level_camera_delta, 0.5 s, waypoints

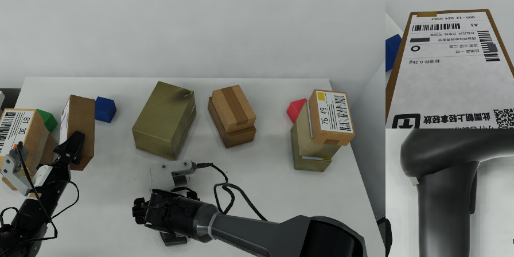R -41 726 256, -3 94 34, 99 -2 14, 93. L -250 611 352, 20 13 97, 51 -86 1, 84. Camera 779, 2 83 55, 100 -3 0

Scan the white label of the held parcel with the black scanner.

R497525514501501503497 L500500500500501500459
